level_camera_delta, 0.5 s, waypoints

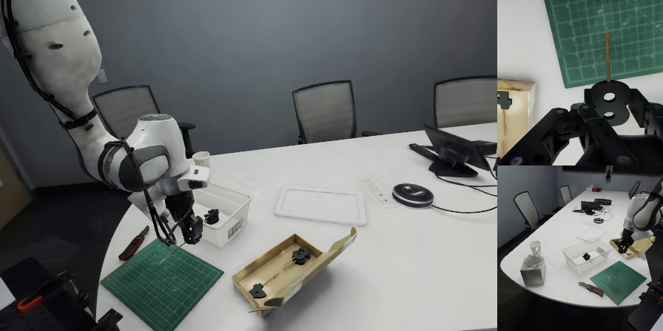R -206 481 539, 1 100 1, -70 0 71, 42. Camera 631, -4 46 89, 100 9 0

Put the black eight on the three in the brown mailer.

R728524521499523502460
